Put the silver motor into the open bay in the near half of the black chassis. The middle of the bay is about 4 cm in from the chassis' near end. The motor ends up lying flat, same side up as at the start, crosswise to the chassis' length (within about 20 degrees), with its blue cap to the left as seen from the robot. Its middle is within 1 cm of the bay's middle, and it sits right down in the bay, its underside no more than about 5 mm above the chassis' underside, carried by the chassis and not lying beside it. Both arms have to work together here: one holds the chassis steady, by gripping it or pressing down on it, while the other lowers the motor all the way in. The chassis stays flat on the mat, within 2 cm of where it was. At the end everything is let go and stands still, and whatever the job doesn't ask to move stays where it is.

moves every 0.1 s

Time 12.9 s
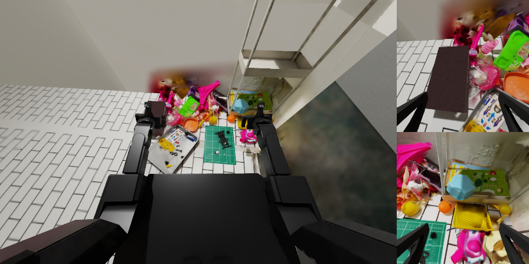C560 R578628351511551586599484497099e583606233 L436629351489552585599515503099e432606233

R500504499 L500503500
R500503499
hold
hold
L503500501e500501501
L511499504501503499500e499500504
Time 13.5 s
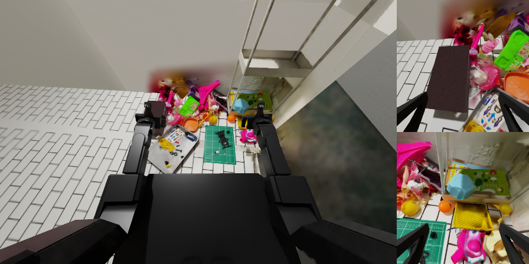C560 R578628351511551585599484497099e583606233 L436629351489551585599515504099e432606233

L524497508502506499500e498499508
L539495513502510498500e496497515
L550491517504513498500e494496521
L556488518505514498500e493494526
L561492514504516499500e492492527
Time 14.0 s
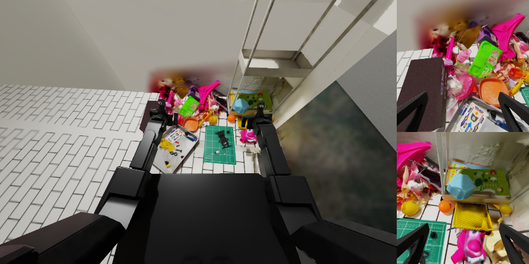C560 R578628351511551585599484497099e583606233 L459626357508547588599510486099e431605241

L565495510503518500500e491491529
L568497504502519499500e492489531
L568500498502520500500e491487533
L566505492502520502500e492486533
L562511486501520503500e493484534
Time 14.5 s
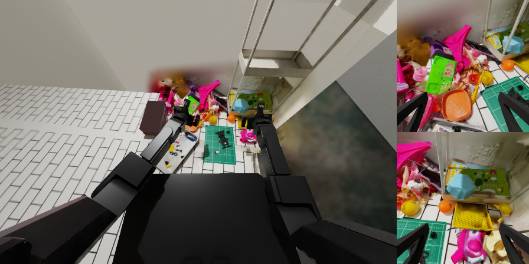C560 R578628351511551585599484497099e583606233 L494626356539542582589507455099e428599256

L557517479499519503500e494483534
L547523475498519505500e494482533
L538529471498518507500e494481531
L526533470498516508500e495481530
L517537468497516509500e496480528
